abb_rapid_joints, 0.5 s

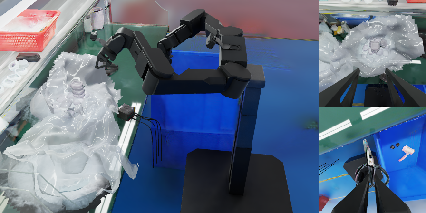R joints -83 61 95 -118 -113 -73 61, 349 -311 61, -6 3 -100, -32 -95 -1, 11. L joints 109 -35 -89 93 88 59 -71, 571 191 360, 64 1 -77, 2 -100 1, 61. Camera 103 1563 1107, 12 -82 -56, -99 -15 0
T_ROB_R: MoveAbsJ [-82.9,61.5,95.0,-117.7,-113.2,-73.3,61.2], vmax, fine, tool0;
T_ROB_R: g_MoveTo 11.4;
T_ROB_L: MoveAbsJ [109.2,-34.6,-88.6,92.8,88.4,59.2,-71.2], vmax, fine, tool0;
T_ROB_L: g_MoveTo 60.8;

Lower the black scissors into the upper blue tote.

T_ROB_R: MoveAbsJ [-81.8,71.0,98.2,-123.2,-109.9,-67.4,60.4], vmax, fine, tool0;
T_ROB_R: g_MoveTo 0.0;
T_ROB_L: g_MoveTo 61.9;
